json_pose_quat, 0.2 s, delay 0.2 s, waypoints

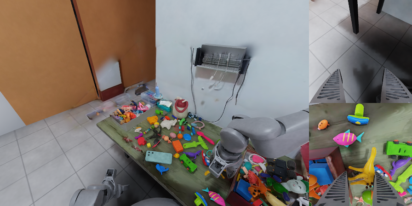R 373 -287 83, 22 -21 -95, 76 65 3, 75. L 403 249 -169, 48 0 -88, 0 -100 0, 119. Base. Camera 40 24 670, 84 0 -54, 0 -100 0
{"right": {"position": [0.373, -0.287, 0.083], "rotation": [0.144, 0.418, 0.896, -0.052], "gripper": 0.075}, "left": {"position": [0.403, 0.249, -0.169], "rotation": [0.001, 0.969, 0.001, 0.249], "gripper": 0.119}, "base": [0.000, 0.000, 0.000]}

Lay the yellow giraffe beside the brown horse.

{"right": {"position": [0.370, -0.288, 0.083], "rotation": [0.142, 0.418, 0.896, -0.052], "gripper": 0.070}, "left": {"position": [0.404, 0.250, -0.169], "rotation": [-0.001, 0.968, 0.001, 0.249]}, "base": [0.000, 0.000, -0.001]}
